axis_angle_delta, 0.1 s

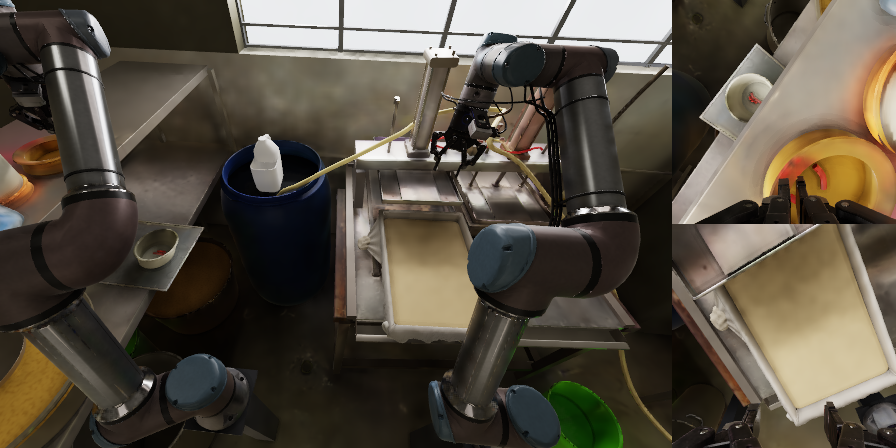R 529 -212 469, -28 13 -95, -42 -91 0, 55. L 456 817 548, 6 26 -96, -59 79 17, 7. Camera -128 57 934, 67 4 -74, 9 -100 2

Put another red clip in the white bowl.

right position: 0.0 0.0 0.0; gripper: 5.5
left position: -0.6 2.7 -0.4; rotation: -0.39 -0.26 0.89 12.8; gripper: 2.2
